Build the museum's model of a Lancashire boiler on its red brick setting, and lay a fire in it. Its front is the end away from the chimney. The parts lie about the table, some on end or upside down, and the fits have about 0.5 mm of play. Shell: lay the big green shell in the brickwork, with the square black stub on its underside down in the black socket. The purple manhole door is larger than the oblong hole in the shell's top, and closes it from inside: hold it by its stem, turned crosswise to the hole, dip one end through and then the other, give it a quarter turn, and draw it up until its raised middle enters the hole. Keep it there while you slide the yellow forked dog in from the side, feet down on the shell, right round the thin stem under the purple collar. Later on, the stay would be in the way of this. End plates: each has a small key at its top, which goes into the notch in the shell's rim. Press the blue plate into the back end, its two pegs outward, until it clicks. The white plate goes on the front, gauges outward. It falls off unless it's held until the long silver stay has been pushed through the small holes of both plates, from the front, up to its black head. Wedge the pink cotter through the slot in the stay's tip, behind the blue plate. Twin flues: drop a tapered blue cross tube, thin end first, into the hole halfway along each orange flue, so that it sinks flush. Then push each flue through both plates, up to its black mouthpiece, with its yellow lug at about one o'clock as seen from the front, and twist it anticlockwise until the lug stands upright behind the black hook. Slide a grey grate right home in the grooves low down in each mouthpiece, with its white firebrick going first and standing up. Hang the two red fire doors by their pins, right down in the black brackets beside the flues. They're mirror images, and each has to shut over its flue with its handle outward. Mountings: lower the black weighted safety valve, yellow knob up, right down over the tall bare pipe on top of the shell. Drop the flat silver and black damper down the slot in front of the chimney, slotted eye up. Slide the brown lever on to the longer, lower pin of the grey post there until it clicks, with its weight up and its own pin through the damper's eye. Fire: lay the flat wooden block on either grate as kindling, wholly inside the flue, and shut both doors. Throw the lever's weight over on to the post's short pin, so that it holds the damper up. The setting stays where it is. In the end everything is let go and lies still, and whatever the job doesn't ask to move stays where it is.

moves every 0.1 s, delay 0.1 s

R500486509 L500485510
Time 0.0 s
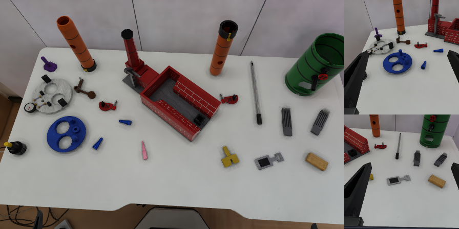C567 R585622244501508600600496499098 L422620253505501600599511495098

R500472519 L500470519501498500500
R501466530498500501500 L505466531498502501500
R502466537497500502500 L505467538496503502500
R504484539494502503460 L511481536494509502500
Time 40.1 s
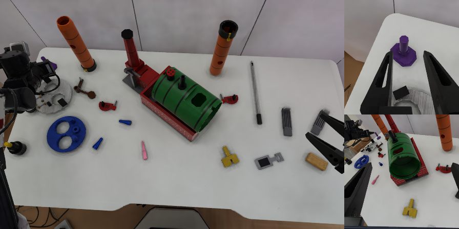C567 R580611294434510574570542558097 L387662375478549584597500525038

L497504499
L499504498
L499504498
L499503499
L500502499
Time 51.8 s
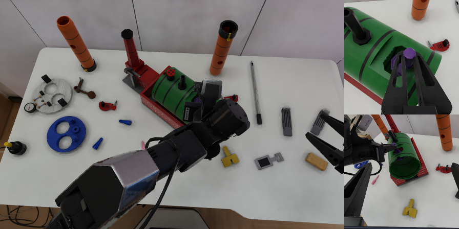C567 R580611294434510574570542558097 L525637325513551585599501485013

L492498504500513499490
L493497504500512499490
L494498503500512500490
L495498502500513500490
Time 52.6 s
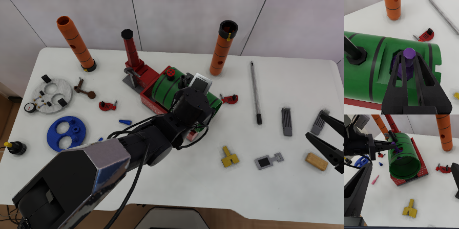C567 R580611294434510574570542558097 L524637326545551573585501447013

L496497503500512499490
L496497503500513499490
L496497503500513500490
L495498504500512500490
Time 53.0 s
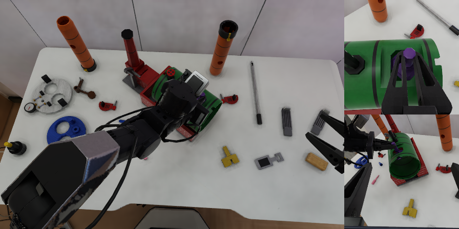C567 R580611294434510574570542558097 L524637326558551564574500433013

L496498503500512500490
L496498504500512500490
L497499504500512499490
L497500504500513499490
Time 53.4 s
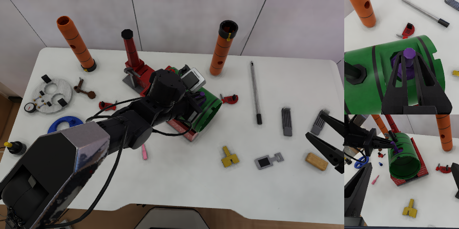C567 R580611294434510574570542558097 L524636326571551550557500418013

L497502503500513500490
L496501504500512501490
L497500504500512500490
L498499504500512500490
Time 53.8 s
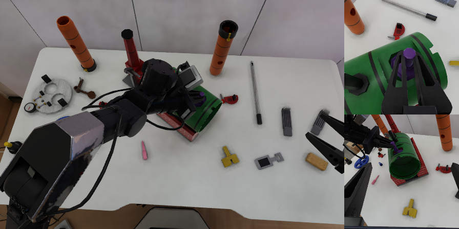C567 R580611294434510574570542558097 L524636325579551534540501408013

L497500504500513500490
L498500504499513500490
L497500505499512500490
L497500505500513500490
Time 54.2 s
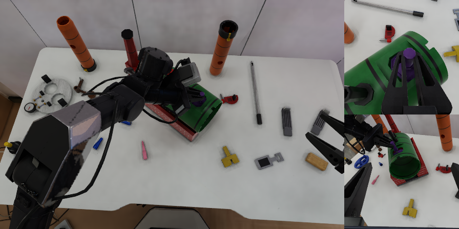C567 R580611294434510574570542558097 L524636325584551518520500402013

L498500504500513500490
L498500505500506500490
L498500504
L498500502
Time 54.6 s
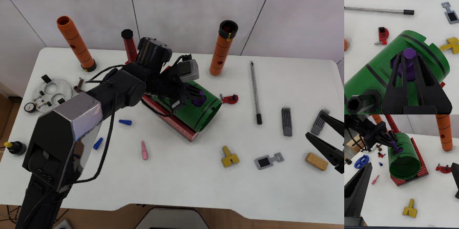C567 R580611294434510574570542558097 L524636326586551506507500400013

L498499501
L498499501
L498499501
L499499501
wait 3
L499497501
L499495500
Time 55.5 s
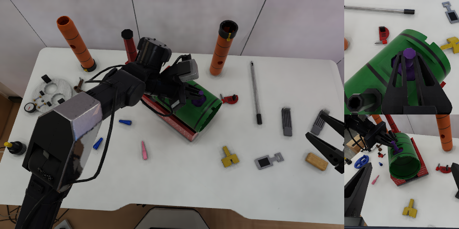C567 R580611294434510574570542558097 L523636326586551506507500400013

L500494501
L501493500
L501494500
L500495500
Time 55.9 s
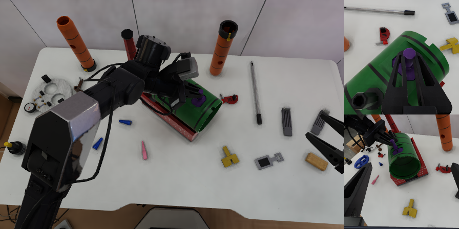C567 R580611294434510574570542558097 L523635326586551506507500400013

L501495500
L501496500
L501496500
L501496499
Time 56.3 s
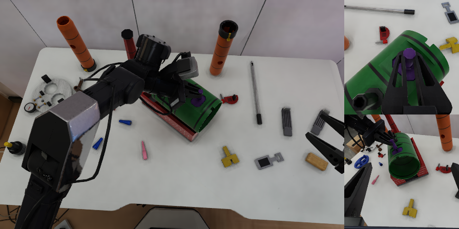C567 R580611294434510574570542558097 L523635326585552506508500400013

L501496499
L501497499
L501497499
L501497499
L501497500
L501497500
L501497500
L501498500
L501498500
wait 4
R495514500499499492460
R490528500499498484460
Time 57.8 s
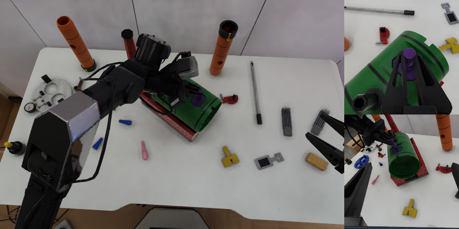C567 R580611294434510574570542558097 L523634326585552506507500400013

R486531499497495483471
R486528499498492483491
R488527500498491483500
R489527500497490484500
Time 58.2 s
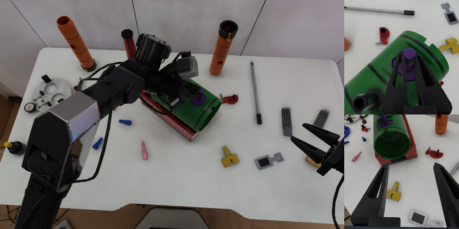C567 R576624294435530570576521562055 L523634326585552506507500400013

R489525500497489485500
R490524501498488486500
R490523500498487486500
R491524500497486487500
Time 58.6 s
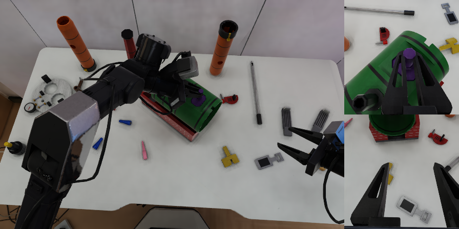C567 R573635294434546559568506573055 L523634326585552506507500400013

R491522500497485488500
R491522500497485488500
R491521500498484489500
R491520500498483490500
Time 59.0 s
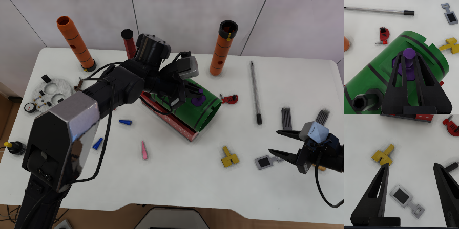C567 R570644293433561543552497585055 L523634326585552506507500400013

R492520500497483491500
R491520500497483492500
R491520500498482493500
R492519500498481493500
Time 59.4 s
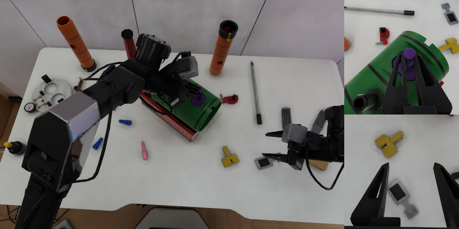C567 R567652293433570525529494596055 L523634326585552506507500400013

R492519500497482494500
R492519500497482495500
R492519499497481495500
R492519499498480496500
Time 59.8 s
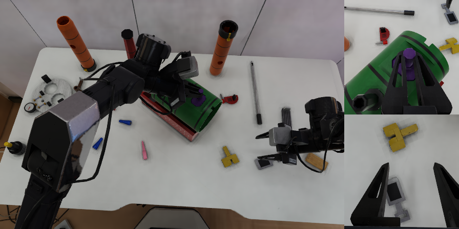C567 R565659293436576505502495600055 L523634326585552506507500400013

R491519500498481497500
R492518499497483497500
R494512499497488498500
R494509499498493500500
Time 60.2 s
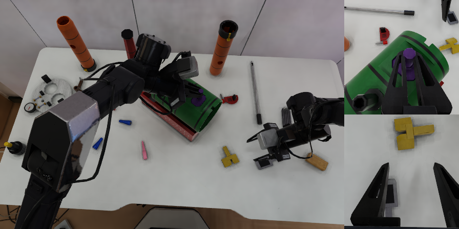C567 R563666293440579488478498597055 L523634326585552506507500400013

R494509499499495500500
R494508498499495500500
R495507498500495500500
R496507498500496499500
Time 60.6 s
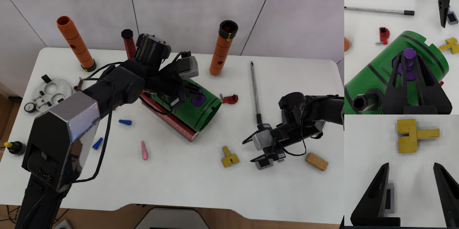C567 R561669292441579483471499596055 L523634326585552506507500400013

R495507498499496499500
R494507499499495500500
R496505499500497500500
R498502499
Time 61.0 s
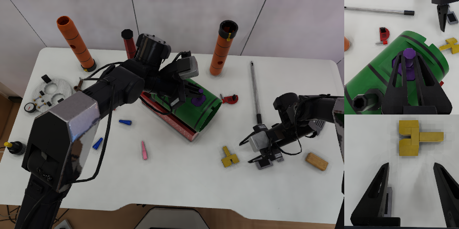C567 R559671292442579479467500594055 L523634326585552506507500400013

hold
hold
hold
R495507497
R490513495
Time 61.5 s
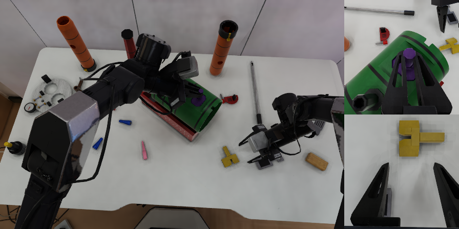C567 R559672292442579479466500594055 L523634326585552506507500400013

R487516493
R487516492
R490513494
R492511495
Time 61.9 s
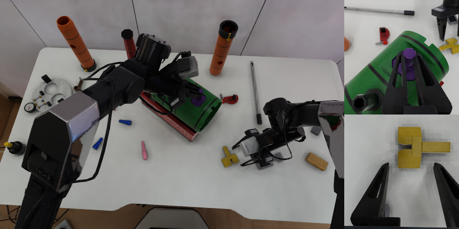C567 R555678291443580480466499594055 L523634326585552506507500400013

R496506497
R498502498
R499500500499500500460
R499500500499500500460
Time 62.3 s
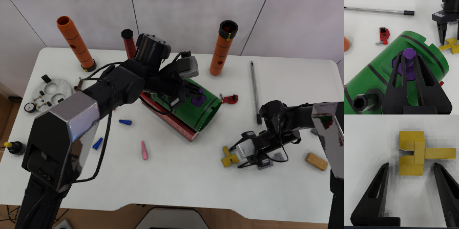C567 R554680290443579479465500594055 L523634326585552506507500400013

R499500500499500500460
R499500500500500500474
R499500500500500500474
R500500499500500500474
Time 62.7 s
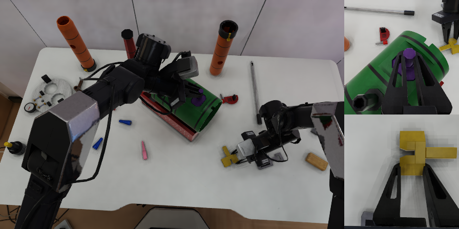C567 R553680290443579479465500594027 L523634326585552506507500400013

R500487501500501500490
R500474504500502499490
R499462513502507496490
R499457521503512493490
R498455524504514493490
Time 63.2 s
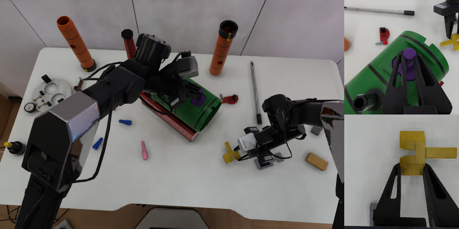C567 R553670292445581482473504596027 L523634326585552506507500400013

R498455525504515493490
R497456525504516494490
R497456525505516495490
R496459525505516496490
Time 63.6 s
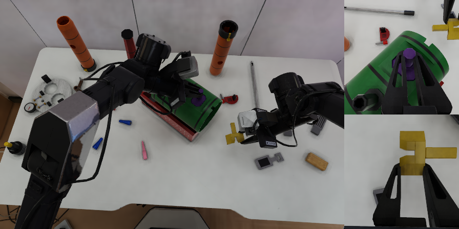C567 R553654301451587496497503600027 L523634326585552506507500400013

R494462525505517497490
R491467526505517498490
R489471525505516499490
R485478525505516501490
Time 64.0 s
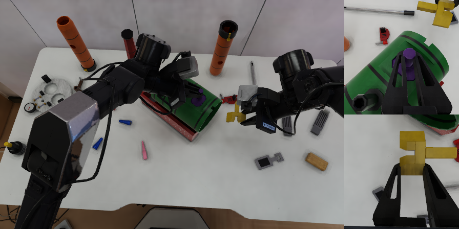C567 R551642310455589510520500598027 L523634326585552506507500400013

R482483525504517502490
R476493526504516504490
R472501526504515505490
R482506515502508503490
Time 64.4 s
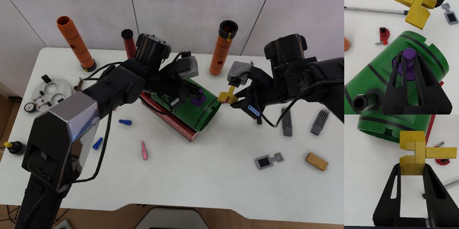C567 R543635321457586527548497588027 L523634326585552506507500400013

R484507512502506503490
R485506514502509504490
R485506513502508504490
R488507507500505503490
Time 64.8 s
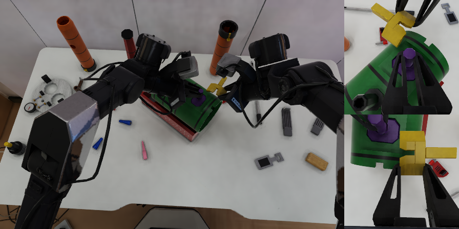C567 R537637327456583535559497581027 L523634326585552506507500400013

R491507506500504502490
R492506506501504502490
R492506504501504502490
R493505503500503501490
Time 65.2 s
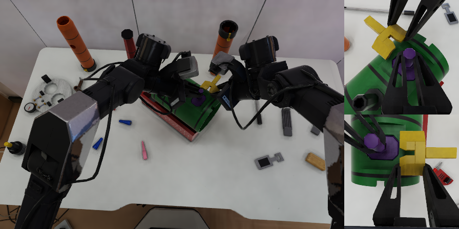C567 R533639330455581538564500577027 L523634326585552506507500400013

R496503502
R497504501
R497504500501501501490
R496505499
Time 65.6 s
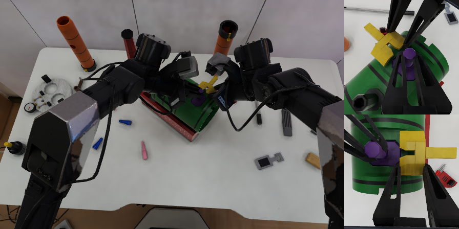C567 R531640330455581538565500576027 L523634326585552506507500400013

R498505497
hold
hold
hold
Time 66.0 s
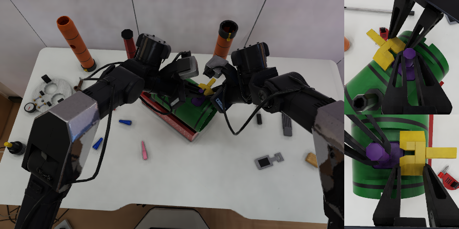C567 R530642330454580539566501576027 L523634326585552506507500400013

hold
R500499499
R499500497
R498501495
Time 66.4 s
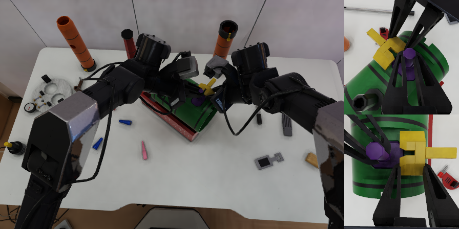C567 R530642329455580539566501575027 L523634326585552506507500400013

R497501495501500499490
R496501495
R495501494
R495501493
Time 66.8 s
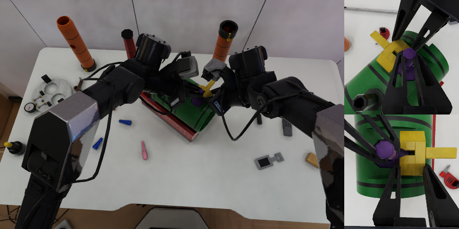C567 R529643328455580540566499575027 L523634326585552506507500400013

R495501493
R497501495
R497501495
R496501494
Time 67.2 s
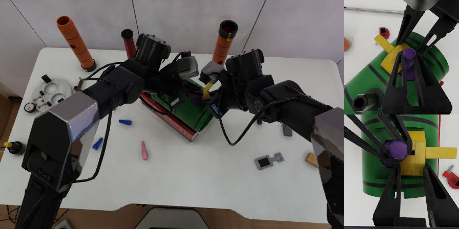C567 R528643326456580541566499575027 L523634326585552506507500400013

R495500493
R493500492
R492501490
R491501489
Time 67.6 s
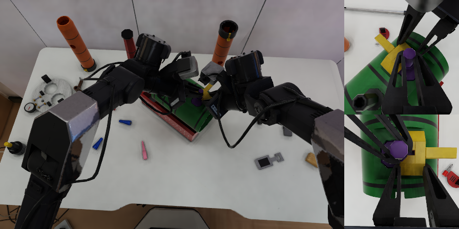C567 R528642326457580542568497573027 L523634326586552506507500400013

R491501490499497501490
R491501490498497501490
R491501490498497501490
R491501490498496501490
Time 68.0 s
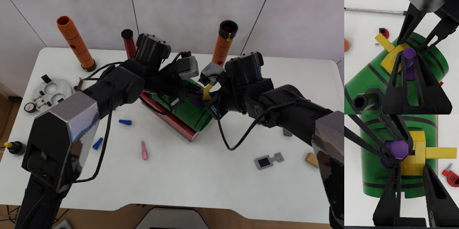C567 R528642326457579544569497573027 L523634326586551506507500400013

R491501490498496501490
R491501491498497501490
R491501491498497501490
R500500500500500500490
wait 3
R500501500499499500490
R500501500498498501490
R501502500497497501490
R502503501497496501490
R502502504
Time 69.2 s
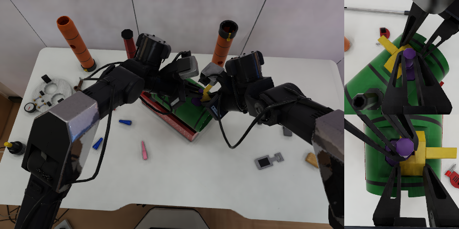C567 R527642325455580540566500575027 L523634326585552506508500400013

R502501505
R501501503
R501501502
R500501500
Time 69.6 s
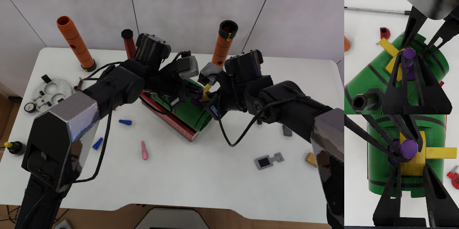C567 R526642325454580538565501576027 L523634326585552507508500400013

R499500499
R498501497
R498501496
R497501496
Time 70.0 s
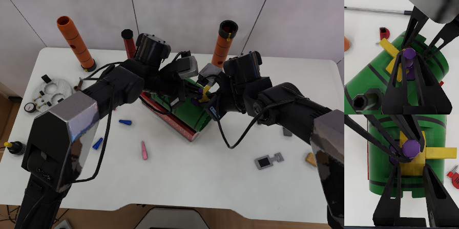C567 R526642324455580539565500576027 L523634326585552506508500400013

R497501495
R498501497
R499501498
R499501498
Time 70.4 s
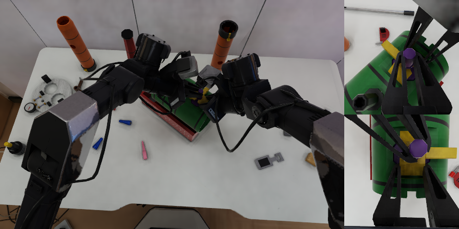C567 R525642323455580540566499575027 L523634326585552506507499400013

R499500498
R499501498
R499501498
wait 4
R499500499
R500500499 L501500499
R500500499500500500514 L501500499500500500518
R500500499500500500513 L501500500500500500518
R500500501500500500510 L500501499500500500513
R503499506 L499507498
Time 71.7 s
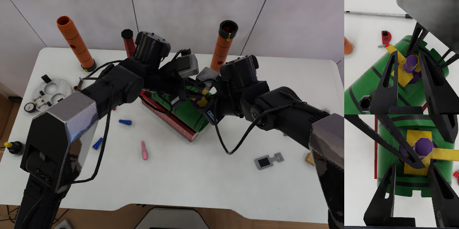C567 R524643321454580538565501576039 L523632326586550507507502400028

R504499505 L499509497497500501500
R504499505 L500506498
R503499504 L500504499
R505495501 L495500499
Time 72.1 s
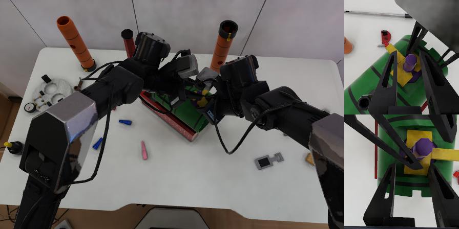C567 R524643321454580538565501576039 L523632326586550507507501400029

R508490498 L489497499
R513483494 L481491498
R515477491 L475483500
R522478489501503505540 L474487500496494503500
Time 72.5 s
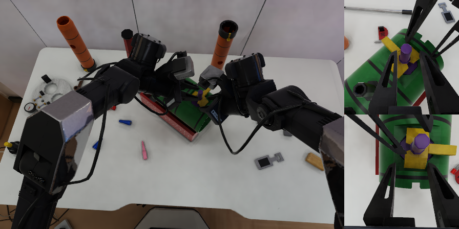C567 R526638320454580539565501576039 L519632325586551505507499400029

R527481489501506511540 L476495498491490505500
R533485488502509514540 L480502496489487507500
R533487488502510515525 L481505496489486507500
R533488486502509515513 L483504496489486507500
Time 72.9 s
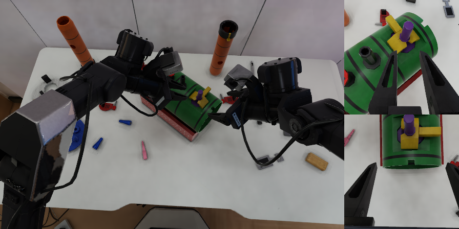C567 R535631315444570544569510572090 L511631324580559511521488403029

R533488486503508515500 L483505496488486507500
R535488486503509515500 L483504495489486507500
R535488485503509516500 L483505495490486507500
R530491488503507512500 L484504495490486507500
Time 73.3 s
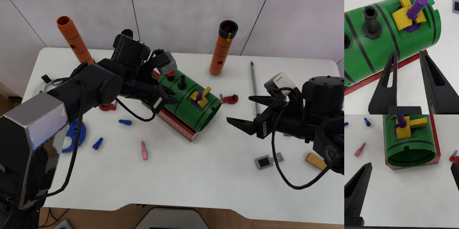C567 R546625310434554553572523565097 L505634323570570515542477413029

R524494490503506508500 L484505495490485508500
R520494492502505508500 L484505495491485508500
R520494492502505508500 L486505494492485507500
R521494492503505507500 L486505494492485507500
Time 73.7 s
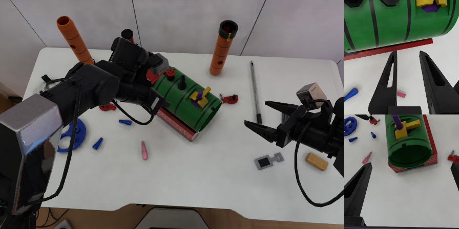C567 R555622305431542559572531562097 L498638321557580519564472428029

R521494491503505507500 L485506493492485508500
R522493491503505508500 L485506494493485508500
R522493491503505508500 L485505494493485507500
R524493491504505507500 L485505494494484507500
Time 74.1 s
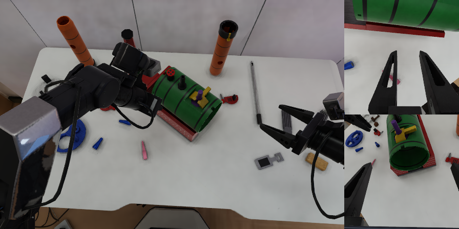C567 R562619302430531564571536560097 L492641319542588521581473448029

R524493491504505506500 L484505495495484508500
R525492490504505507500 L485506494495484509500
R524492490504505507500 L484507494495484509500
R523493491503505505500 L485507494496484508500
